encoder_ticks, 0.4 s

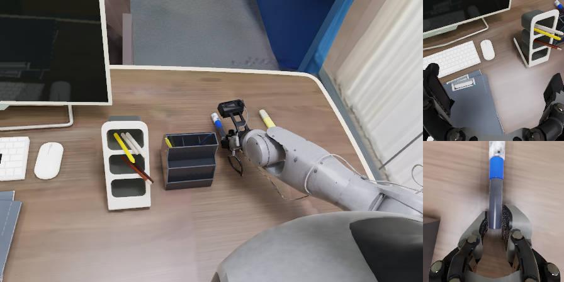R joints -42 -73 31 -59 -41 23 31, 585 -100 18, 65 15 -74, 23 -97 0, 18. L joints 102 -54 -145 -120 10 -31 -79, 354 448 365, 76 -32 -56, -36 -93 3, 121. Camera 20 205 835, 55 -25 -80, -18 -97 18
1567,1219,2396,1372,1576,2305,2404,18,3208,1433,397,683,2167,1692,1150,121

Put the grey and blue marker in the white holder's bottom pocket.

1568,1257,2397,1287,1575,2337,2449,0,3208,1433,397,683,2167,1692,1150,121
